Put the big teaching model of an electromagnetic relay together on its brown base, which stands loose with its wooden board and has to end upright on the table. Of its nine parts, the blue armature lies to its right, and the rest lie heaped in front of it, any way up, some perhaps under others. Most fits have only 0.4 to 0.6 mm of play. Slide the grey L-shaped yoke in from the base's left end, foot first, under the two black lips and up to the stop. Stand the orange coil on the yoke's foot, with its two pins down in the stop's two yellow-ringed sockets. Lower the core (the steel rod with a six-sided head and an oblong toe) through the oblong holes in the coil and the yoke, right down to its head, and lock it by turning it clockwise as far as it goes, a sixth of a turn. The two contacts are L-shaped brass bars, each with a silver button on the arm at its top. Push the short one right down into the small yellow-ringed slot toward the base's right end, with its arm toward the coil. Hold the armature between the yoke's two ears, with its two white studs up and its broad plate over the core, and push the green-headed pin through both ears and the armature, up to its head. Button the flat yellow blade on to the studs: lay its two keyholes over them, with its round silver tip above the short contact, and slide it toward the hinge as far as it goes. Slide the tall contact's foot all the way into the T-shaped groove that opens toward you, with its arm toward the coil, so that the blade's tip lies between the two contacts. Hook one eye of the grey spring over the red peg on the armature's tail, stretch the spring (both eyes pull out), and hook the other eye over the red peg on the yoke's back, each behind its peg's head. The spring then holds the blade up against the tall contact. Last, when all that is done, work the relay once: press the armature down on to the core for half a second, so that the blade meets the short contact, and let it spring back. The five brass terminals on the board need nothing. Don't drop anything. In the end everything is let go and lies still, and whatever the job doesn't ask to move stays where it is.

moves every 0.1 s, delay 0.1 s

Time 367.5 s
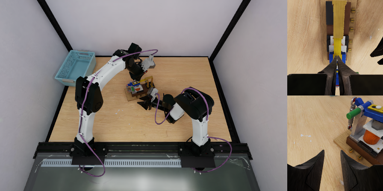C561 R491689350408504539539503592030 L494676378548586518533501406000

R499495501 L499513499
R499495501 L499513498
R499495501 L499512498
R499494501 L499510498
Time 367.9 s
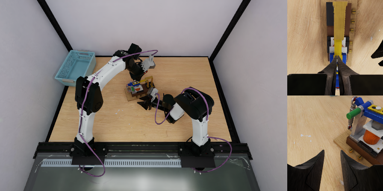C561 R491689350408504539539503592030 L495676379548586518533501406000

R499495501 L498507498
R499495501 L498507497
R499495501 L498507498
R499494501 L498507498
R499494501 L498507498
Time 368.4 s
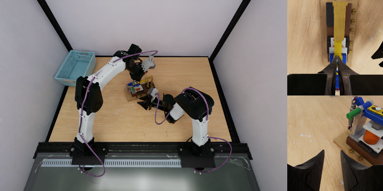C561 R491689350408504539539503592030 L495677379549585518533501406000

R499495501 L498506498
R499495501 L498506498
R499495501 L498506498
R499494501 L498506498
R499495501 L499506498
R500495501 L499506497
R500495500 L499506497
R500495500 L498506498
R500495500 L498506498
R500495500 L498506498
R500495500 L498505498
R500495500 L498505498
R500495500 L498505498
R500495500 L499505498
R500495500 L499501499500500500500
R500495500 L500496501501500499500
R500496500 L500493501
R500495500 L500490501502500499500
R500495500 L500486500503500498500
R500496500 L500482500503500498500
R500496500 L496476497502500498514
R500495500 L493469494502500499508
R500495500 L491458494502500499534
R500495500 L491447495504500498525
R500495501 L493444501507500496520
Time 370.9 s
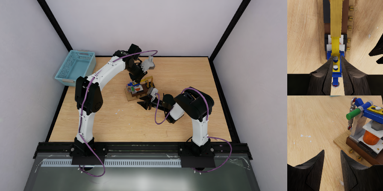C561 R491689350408503539539503592030 L493676376547587514533498406023

R500496500 L499445511511500493500
R500495500 L502451514513500493500
R500495501 L505454515513501492500
R500495501 L507457515513501492500
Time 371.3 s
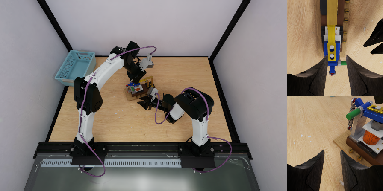C561 R491689350408503539539503592030 L491672374545589512534495406034

R500495500 L507458515513501492500
R500495501 L507459516514501492500
R500496501 L507460516514501492500
R500496501 L507462515513501492500
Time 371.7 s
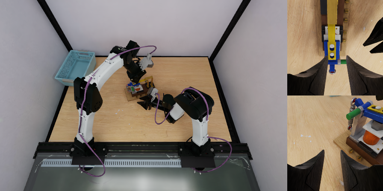C561 R491689350408503539539503592030 L491671374545589512534496406034

R500496501 L506466512511501493500
R500495501 L505472508509501494500
R500495501 L504482503506501496500
R500496501 L503494500
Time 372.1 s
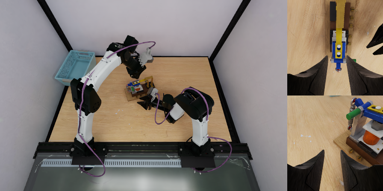C561 R491689350408503539539503592030 L492662378550584521534504406034

R500496500 L502504499
R500495501 L501510498497501501500
R500495501 L501511497497500501500
R499495501 L500511497497500502500
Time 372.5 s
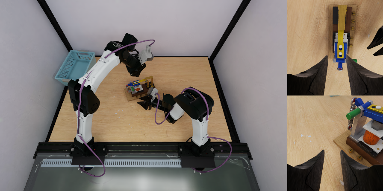C561 R491689350408504539539503592030 L492659379552582524533506406034

R500495501 L500511498497500502500
R499495501 L500509498497500502500
R499495501 L499509498497500501500
R499495501 L499508499497500501500
R499495501 L499508499497500501500
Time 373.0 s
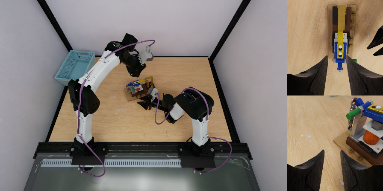C561 R491689350408504539539503592030 L492660379552582523533506406034

R499495501 L500507498
R499495500 L500504498
R499495500 L500500498
R499495500 L499499498
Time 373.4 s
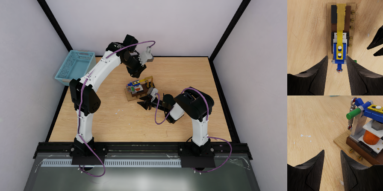C561 R491689350408504539539503592030 L492662379551583522533504406034

R499495501
R499495500
R499495501
R499495501
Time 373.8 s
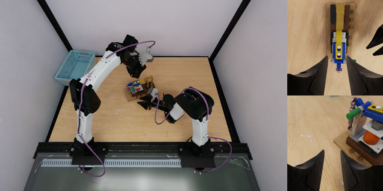C561 R491689350408504539539503592030 L492662378551583521533504406034

R500495501
R500495501
R499495500
R500495501
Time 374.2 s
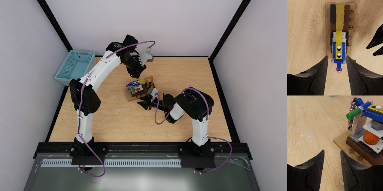C561 R491689350408504539539503592030 L492662378551583521533504406034

R500495501
R499495501
R499495501
R500495501
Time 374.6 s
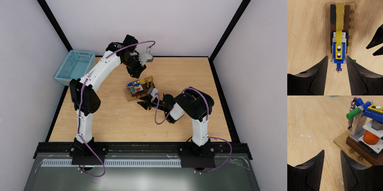C561 R491689350408504539539503592030 L492662378551583521533504406034

R500495501
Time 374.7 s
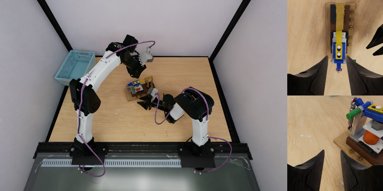C561 R491689350408504539539503592030 L492662378551583521533504406034

done
